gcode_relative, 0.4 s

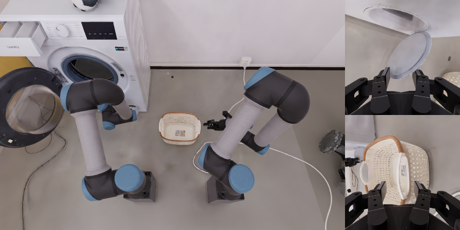R 407 -180 201, 22 74 -63, -8 -64 -77, 47. L 533 390 114, 20 -46 -87, 17 -85 49, 39. Camera -153 42 1373, 48 2 -87, 1 -100 -1

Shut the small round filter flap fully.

T1 G91 G1 X0.0 Y0.0 Z0.0 A0.0 B0.0 C0.0 S46.5
T2 G91 G1 X9.0 Y14.6 Z-2.2 A8.0 B-5.9 C1.1 S38.2
